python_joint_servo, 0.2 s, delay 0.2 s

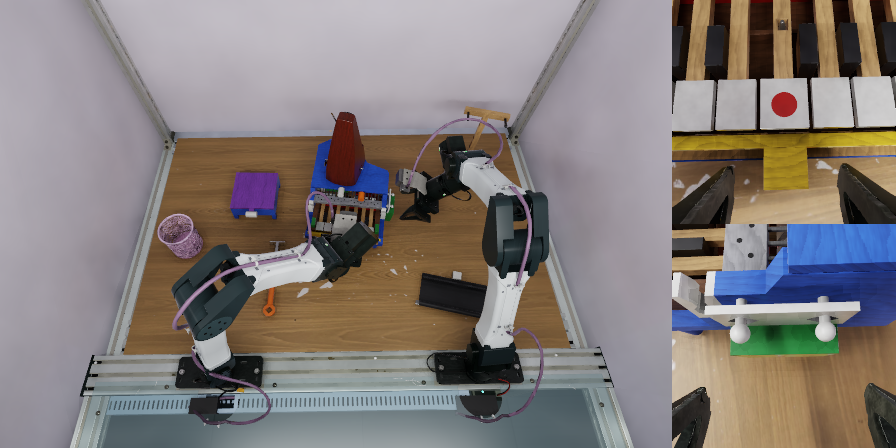R joints 5 120 91 -52 -40 -74, 416 -165 88, 7 64 -76, 99 -14 -3, 81. L joints -55 103 63 -20 -28 -39, 303 8 76, 64 -9 -76, -14 -99 0, 54. Camera -146 26 968, 50 0 -87, -1 -100 -1
right.servo_j([0.079, 2.090, 1.583, -0.910, -0.695, -1.288])
right.gripper.move(0.081)
left.servo_j([-0.965, 1.797, 1.104, -0.358, -0.494, -0.689])
left.gripper.move(0.054)

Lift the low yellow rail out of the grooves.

right.servo_j([0.067, 2.052, 1.585, -0.934, -0.714, -1.312])
right.gripper.move(0.082)
left.servo_j([-0.959, 1.809, 1.105, -0.337, -0.491, -0.681])
